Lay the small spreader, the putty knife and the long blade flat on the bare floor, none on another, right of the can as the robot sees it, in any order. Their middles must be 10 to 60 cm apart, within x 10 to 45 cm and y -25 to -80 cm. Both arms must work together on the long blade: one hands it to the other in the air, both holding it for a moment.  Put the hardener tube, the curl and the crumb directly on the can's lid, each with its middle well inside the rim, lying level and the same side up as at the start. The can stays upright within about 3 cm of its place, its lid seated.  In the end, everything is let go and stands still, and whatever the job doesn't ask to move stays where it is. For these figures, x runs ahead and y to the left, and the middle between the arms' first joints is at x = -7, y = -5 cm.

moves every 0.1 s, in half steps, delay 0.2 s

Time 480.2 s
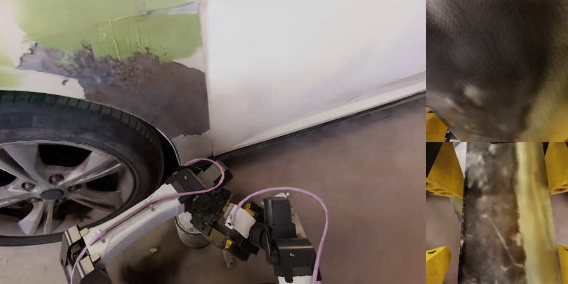C549 R518666306457577548551477583094 L505671316536593509551472581087

R501522494513500489500 L502496504
R504524496515502488500 L506496505
R506520501520502484500 L505496507
R504522502516502486500 L503498506
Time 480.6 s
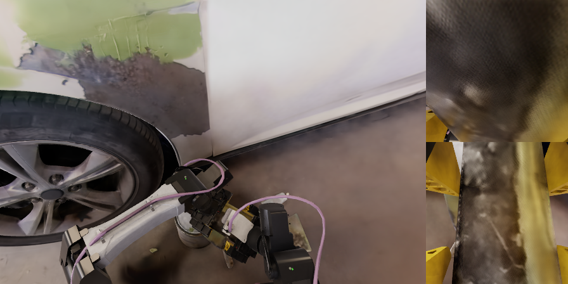C549 R518667306461573556549465580094 L505671316535593509552473581087

R504518498507502491500 L503498506
R502516496 L503498506
R501516494 L502498504
R499518492494500499500
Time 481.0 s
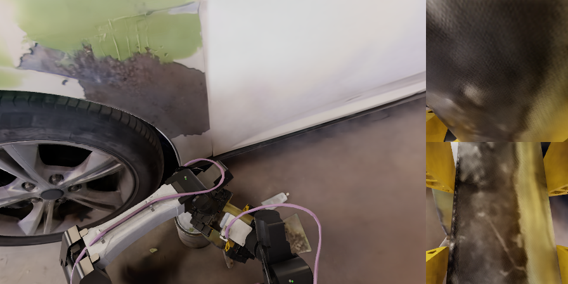C549 R519668307467570563547455576094 L505670316536593510551472581087

R501514494494498501480
R502512498492498501480
R502512496492498501486
R499512494492498501486
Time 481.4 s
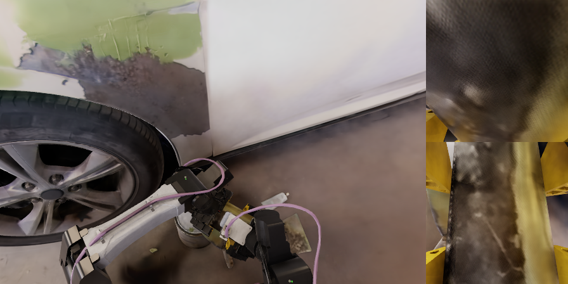C549 R519668308467569564547453575090 L505670316535593511551471581087

R499512492490498501486
R499512492490498501490
R499512492490498501490
R499512492490498501490
R499512490490500501490
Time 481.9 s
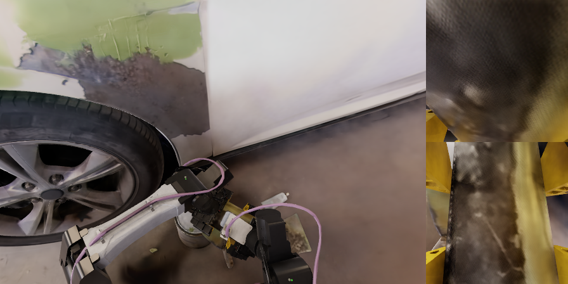C549 R519668308466569564546453575090 L505670317535593511550471581087

R499512490492500501490
R501510490492500501490
R501510490492502501490
R501510490492500501490
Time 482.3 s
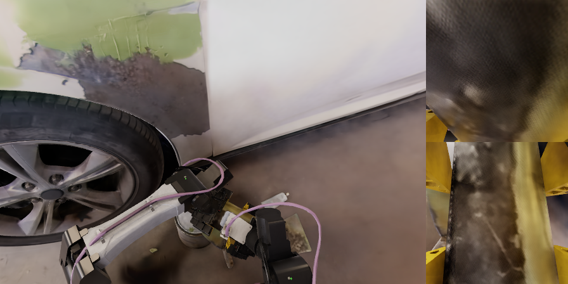C549 R519668308466569563546453576089 L505671317535593511550472582087

R501508492494502501490
R501506494
R501506494
R501506494
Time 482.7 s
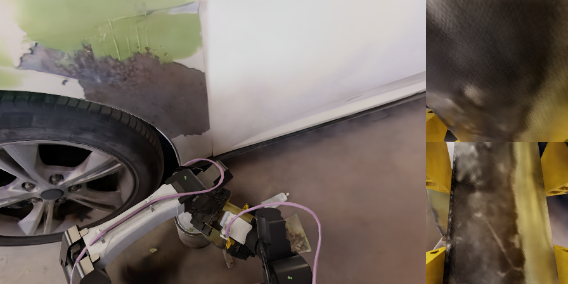C549 R519668308466570563546454576090 L505671316535593510550472582087

R501506494
R501506494 L502496500
R500506496
R500506496 L502498500
R500506496 L502496500
R500506496 L502498500
R502506496 L502498502
R502504496 L502498502
R502504498 L504496502502502500514
R502506496 L504496502502502500508
R502504498 L504496502502502500506
R499496506509492493490
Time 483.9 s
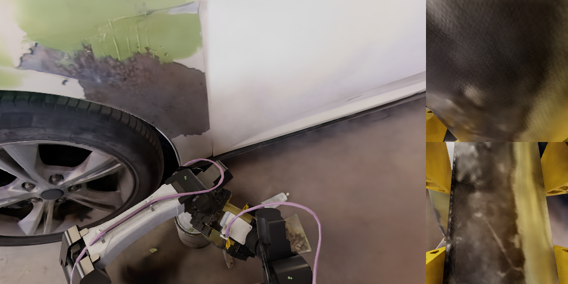C549 R519669307466572560551461576089 L505670316536593510552471580094

R495488511515486492490 L498500504498492502500
R495488513515486492490 L498500504498490502500
R495488511515486492490 L494492503498492502500
R495490511513488491490 L492484501498492500500
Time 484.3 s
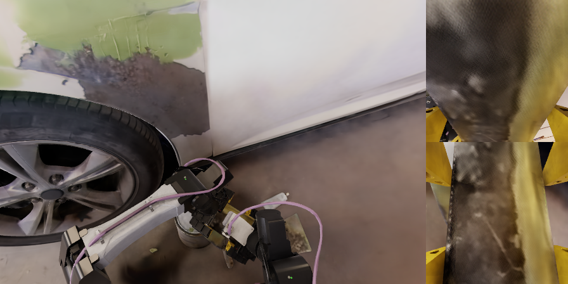C549 R520670306467574559553463576089 L505670316536593510554471579094

R497490508511490493490 L480462496
R498494504506494497490 L469440493498496500500
R500496502 L442448498510508503500
R500476516510504503490 L407488484512522517500
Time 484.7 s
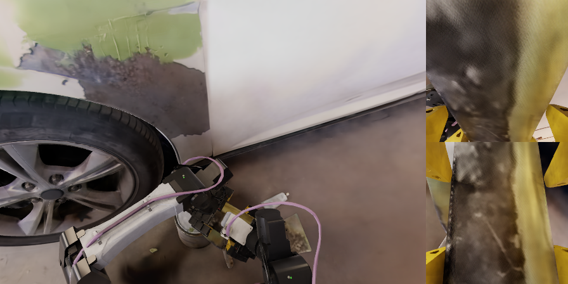C549 R519672305467575557545460580089 L506663318540591515550465579094

R499468524515506506490 L382544475512532534500
R499466526515508506490 L382574477514538540500
R506466523511508507490 L387586482518540542500
R514466518507510507490 L395584485522542541500
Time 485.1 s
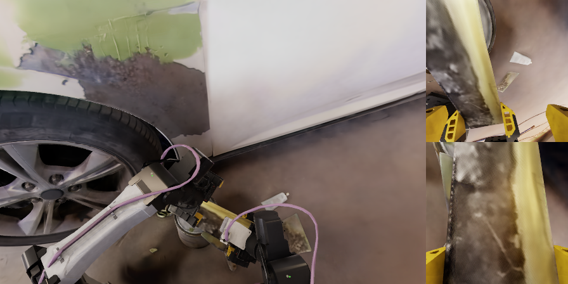C549 R519673304466576556543460581089 L493654319542587526556452568094

R531464509497512510490 L399582485524542541460
R544468499487512509490 L403584485526542541460
R560474488473514509490 L407590486525542543476
R563482479465512510490 L409596486525540545500
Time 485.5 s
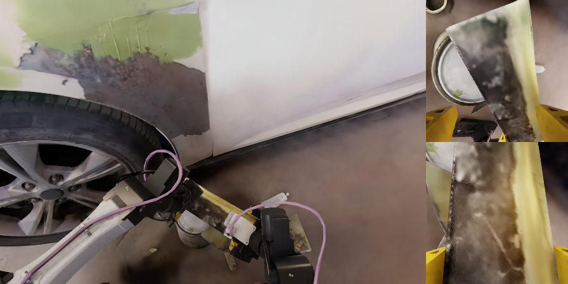C549 R525668308470574560553461575089 L478660320537586537571449548055

R558496480460516512490 L415600489525540547500
R552508484460518512490 L419604489525538547500
R539522494463524510490 L424608492525538549500
R534528506467530508490 L430610492523538549500
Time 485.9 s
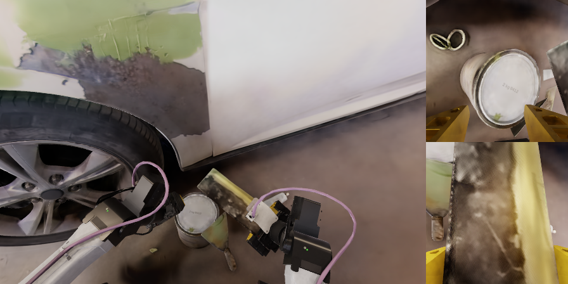C549 R538665309477582553566473570089 L467667319531583547583452529052

R530538521474542503490 L438614497523538549500
R532546536476552499490 L443614502523538549500
R525552551486556496490 L453618509521540549500
R522566559488560497490 L460618516521542547500
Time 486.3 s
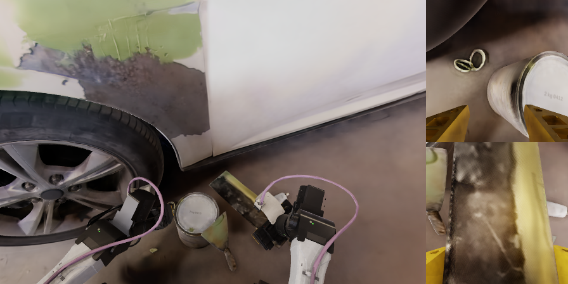C549 R543671313482589542577487562089 L456680320524577559594466505052

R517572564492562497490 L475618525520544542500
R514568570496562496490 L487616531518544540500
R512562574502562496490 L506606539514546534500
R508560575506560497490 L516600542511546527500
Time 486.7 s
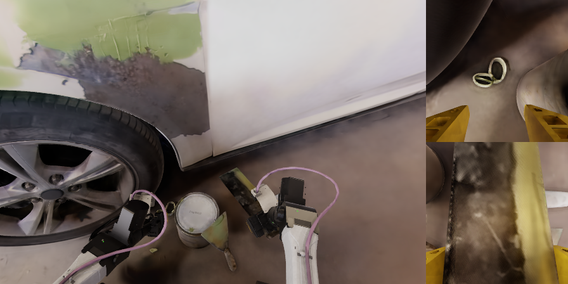C549 R543681322492592538589489544089 L450693325519571567598486487052

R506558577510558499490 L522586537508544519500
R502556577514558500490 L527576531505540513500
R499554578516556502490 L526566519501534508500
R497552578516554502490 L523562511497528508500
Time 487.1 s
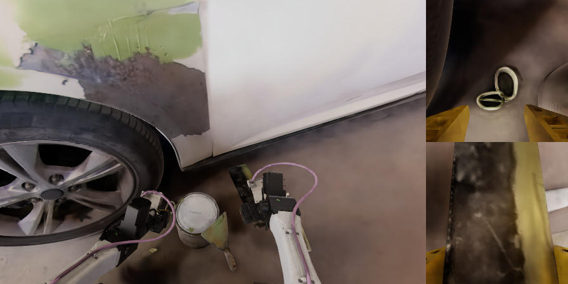C549 R542690331500592539596489525089 L451701334523568569596497471052

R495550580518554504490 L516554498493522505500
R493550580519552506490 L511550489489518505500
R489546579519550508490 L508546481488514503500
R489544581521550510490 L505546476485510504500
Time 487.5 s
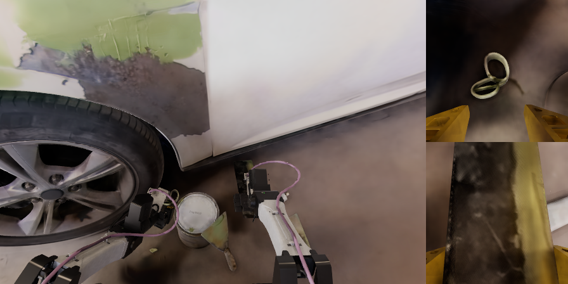C549 R538701343507590542600493500089 L454705340529564571592502461052

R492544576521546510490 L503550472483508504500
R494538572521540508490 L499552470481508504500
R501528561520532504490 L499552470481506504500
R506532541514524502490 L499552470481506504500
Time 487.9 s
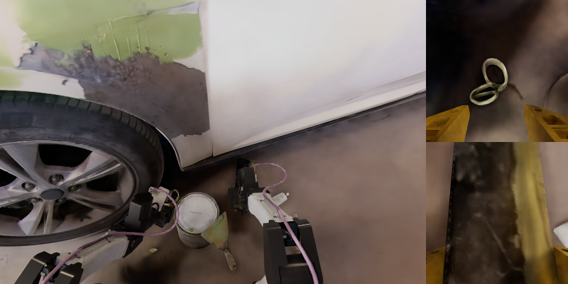C549 R534711353509589545598500482090 L455704341531563571591502459052

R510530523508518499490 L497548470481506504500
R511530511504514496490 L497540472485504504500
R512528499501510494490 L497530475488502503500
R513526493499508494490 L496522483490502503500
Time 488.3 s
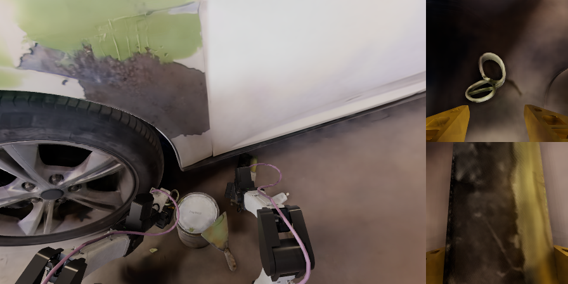C549 R534715358509586550597504475089 L455707340531566569591501458052

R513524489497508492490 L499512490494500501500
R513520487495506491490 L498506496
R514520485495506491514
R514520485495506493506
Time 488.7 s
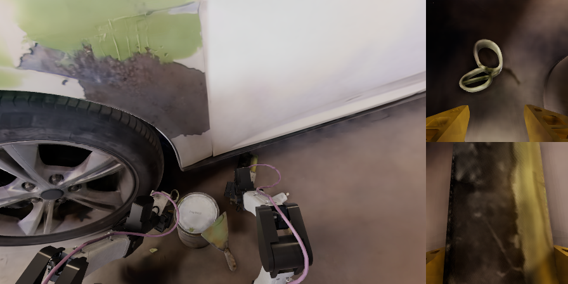C549 R533716360510585552596505473089 L455710337531569565590500457052

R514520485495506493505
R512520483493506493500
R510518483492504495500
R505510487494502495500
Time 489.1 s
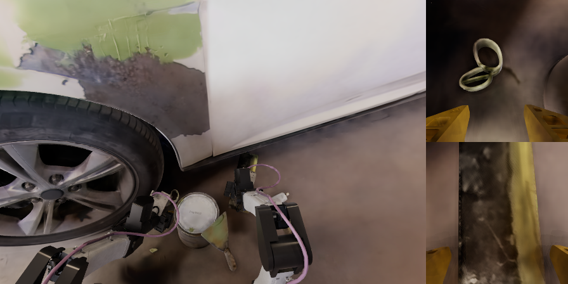C549 R534717359512585552596504472094 L455710337531569565590500457052

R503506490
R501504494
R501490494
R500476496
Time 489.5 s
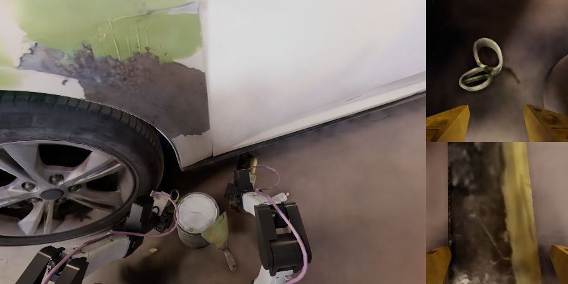C549 R535718358514585551596502471094 L455710337531569565590500457052

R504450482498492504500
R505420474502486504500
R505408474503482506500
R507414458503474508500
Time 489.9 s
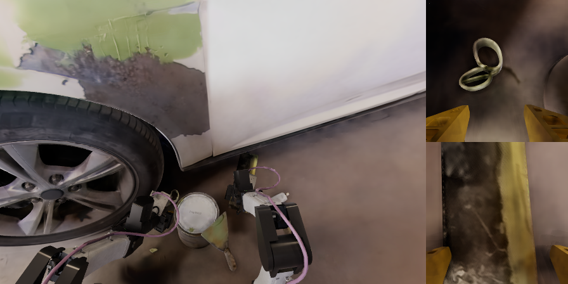C549 R535715355513587547596501472094 L455710337531569565590500457052

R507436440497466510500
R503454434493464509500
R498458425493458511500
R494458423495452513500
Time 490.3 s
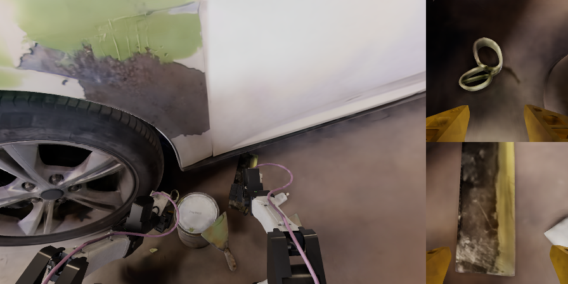C549 R538703349506586550598504481094 L455710337531569565590500457052

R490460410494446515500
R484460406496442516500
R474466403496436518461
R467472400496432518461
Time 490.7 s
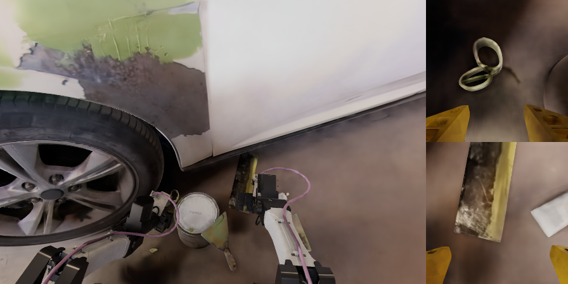C549 R541697337493587549600509498094 L455710337531569565590500457052

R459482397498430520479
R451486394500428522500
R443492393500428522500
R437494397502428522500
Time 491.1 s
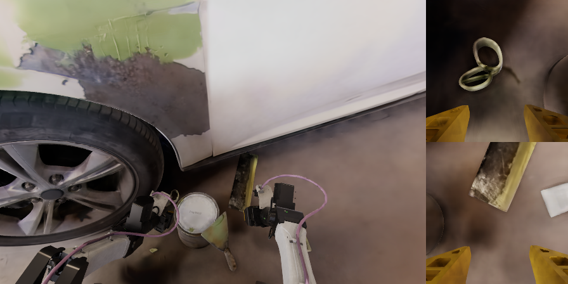C549 R540694326478587543597515520055 L455710337531569565590500457052

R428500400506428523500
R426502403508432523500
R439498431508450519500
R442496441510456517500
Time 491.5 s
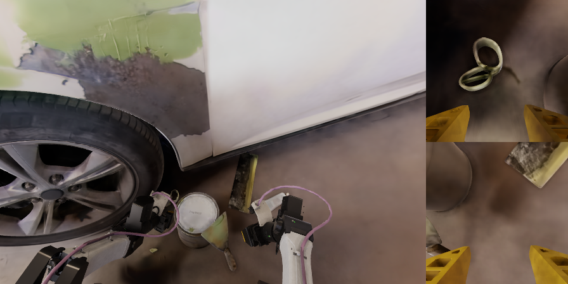C549 R533696309458586531583523551055 L455710337531569565590500457052

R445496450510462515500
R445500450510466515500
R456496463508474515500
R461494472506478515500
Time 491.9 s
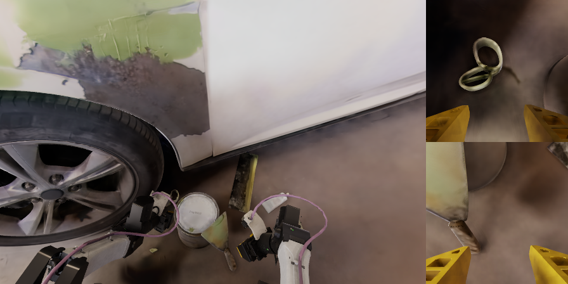C549 R527698301451584524572524565055 L455710337531569565590500457052

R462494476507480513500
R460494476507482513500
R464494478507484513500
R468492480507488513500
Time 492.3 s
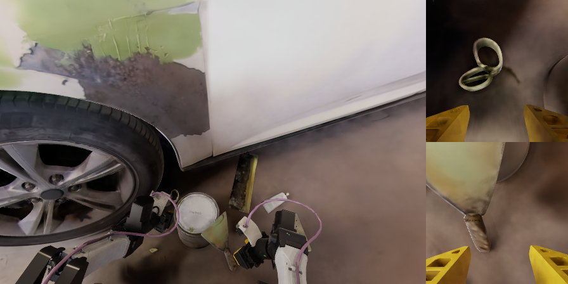C549 R524699298448583521567524571055 L455710337531569565590500457052

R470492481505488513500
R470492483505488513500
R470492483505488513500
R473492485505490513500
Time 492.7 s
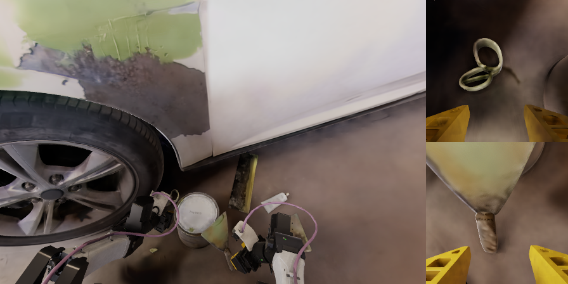C549 R522700296447582519562523575055 L455710337531569565590500457052

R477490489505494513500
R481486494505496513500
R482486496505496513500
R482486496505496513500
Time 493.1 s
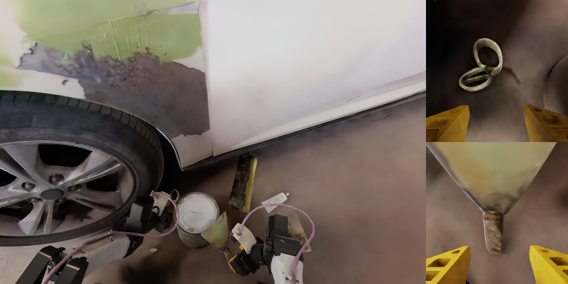C549 R520701294446582518561523576055 L455710337531569565590500457052

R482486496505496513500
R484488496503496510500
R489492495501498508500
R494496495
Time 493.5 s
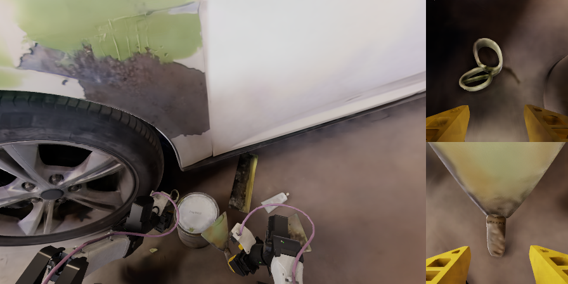C549 R519700295443580520559523577055 L455710337531569565590500457052

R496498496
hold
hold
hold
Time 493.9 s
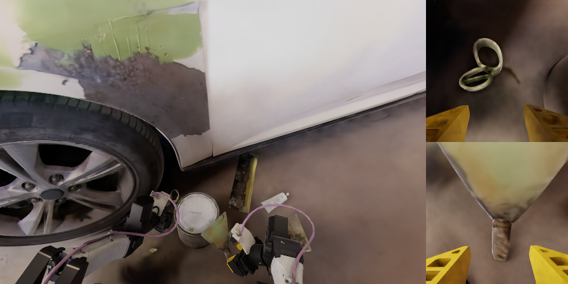C549 R518699294441578519558524578055 L455710337531569565590500457052

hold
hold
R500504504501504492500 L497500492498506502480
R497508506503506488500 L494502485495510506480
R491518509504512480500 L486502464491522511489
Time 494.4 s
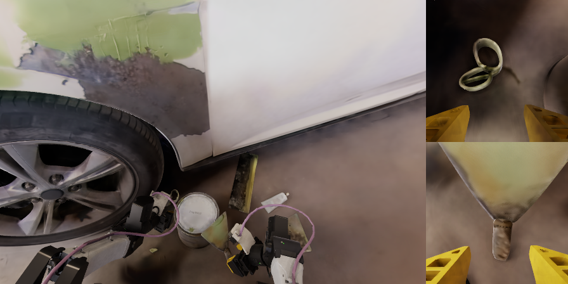C549 R518699294441578519558525578055 L455710337531569565590500457048

R490528519507520473500 L484500444486534517500
R491534527504522478500 L484496428482544520500
R498534536504524484500 L485500414477552524500
R508526541503526490500 L488504406473556525500
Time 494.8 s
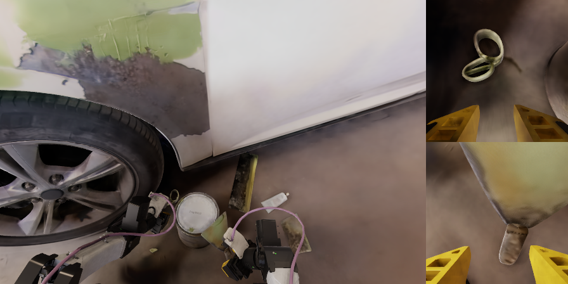C549 R513702291447583519556517581055 L452710333533573560586504449032

R506516537505518492500 L490500408473558525500
R504504533509512495500 L492496411473558525500
R505500529508510497500 L492496409473558525500
R504498523508508497500 L492498409473556525500
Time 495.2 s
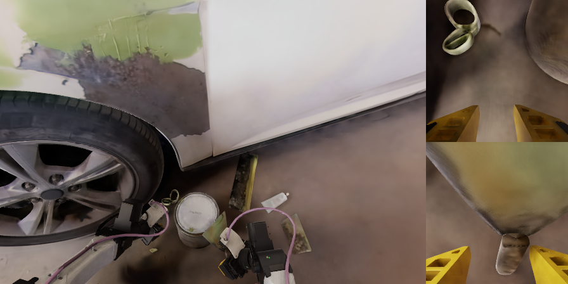C549 R513706294451585522563517576055 L449711321534584542571507430032

R504500521506506497500 L492498409473556523500
R504498519506506497460 L493500417474554521500
R506498519506504497460 L492502425476550521500
R504498515506504497472 L495502435480544518500
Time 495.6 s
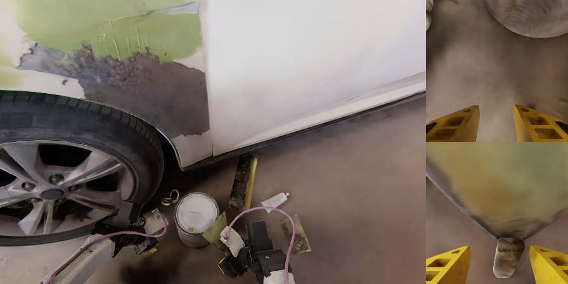C549 R513706295452584523564516575037 L447712310531592524551505414032

R505498513506502497487 L494504445482538516500
R505500513506502497487 L493502457484528514500
R503498512506500497487 L495498469489522511500
R509492511506500497490 L498494480491516507500
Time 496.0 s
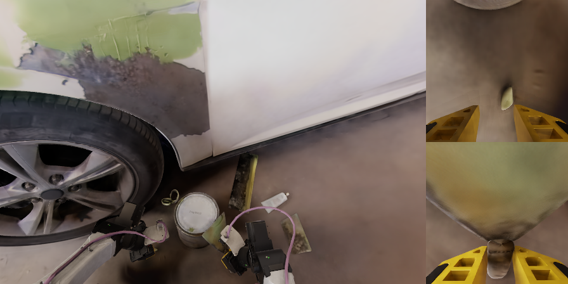C549 R513706295452584524566517574022 L446713303526596512535502406032

R513486511506500497490 L500492486494510503500
R529472509505498494490 L499492488494508501500
R544460507503496494490 L501490490496506502500
R557460494496488485490 L501490490496506502500
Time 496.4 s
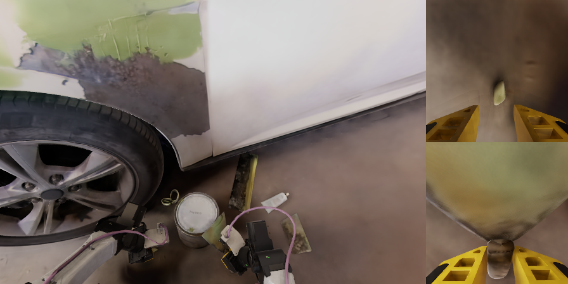C549 R515706296454585526567514573022 L445714302525597509531501405032

R559470478488476481490 L501492492
R560488468479468472490 L501496492
R562500467474466465490 L501498494
R561506474472466461490
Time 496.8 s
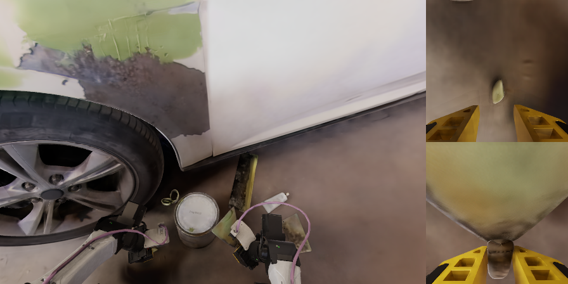C549 R526703298463590523567508574022 L445713301524597507529500404032

R562506485472468459490
R559508494470472459490 L502498504
R556508502473476457490 L502498504
R549508507471478457490 L502498504
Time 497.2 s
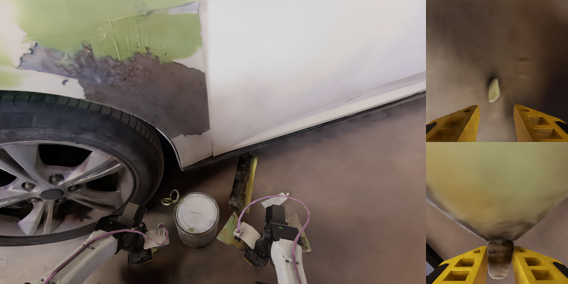C549 R536706297482598504557507582022 L445713300524597506529499404032

R547508513473480455490
R540506516473484455490
R536506516473486453490
R531506511473488453490
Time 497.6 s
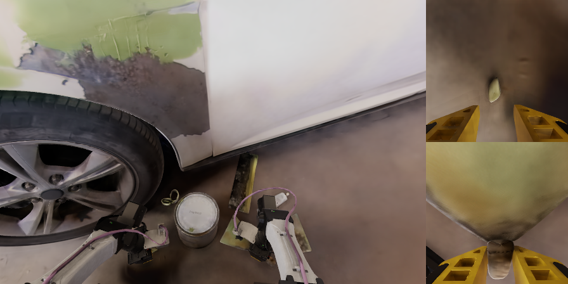C549 R543710300505599490547506588022 L445713300524597506529499404032

R529506509473490453490
R524500503480496466490
R519500496486502478490
R513500491491504489490
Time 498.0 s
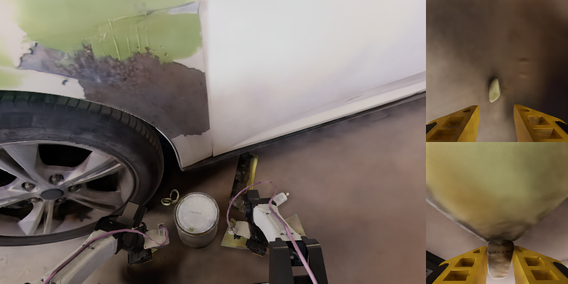C549 R546714304528594480541507591022 L445713300524597506529499404032

R507502489491504493490
R504508484489502495490
R502510480488502497490
R500510478486502496490
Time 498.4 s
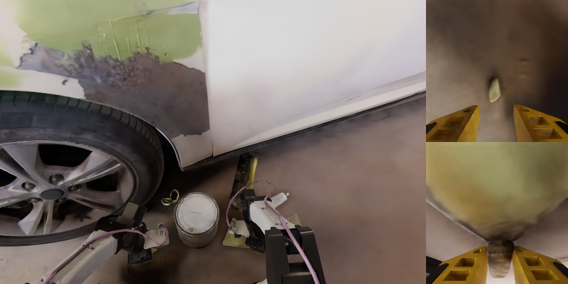C549 R548716305532593481542504591022 L445713300524597506529499404032

R501510474486502496490
R501506472486502498490
R501500470486502498490
R501498470486502498490
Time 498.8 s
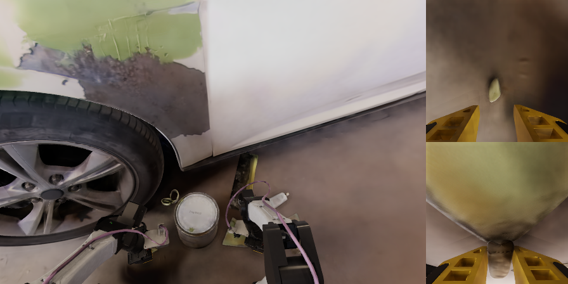C549 R547718306533593482541503591022 L445713300524597506529499404032

R501498470486502498490
R501498470484502498490
R501496470484502498490
R501496470486502498490
R501496470486502500490
R503496472486500500490
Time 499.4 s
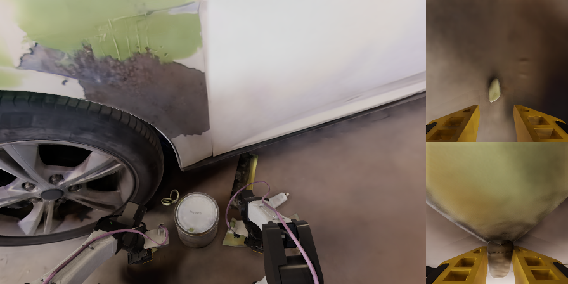C549 R547718306533592482542503591022 L445713300524597506529499404032

R503496472486500500490
R502496478488500501490
R502498486492500501490
R499500494
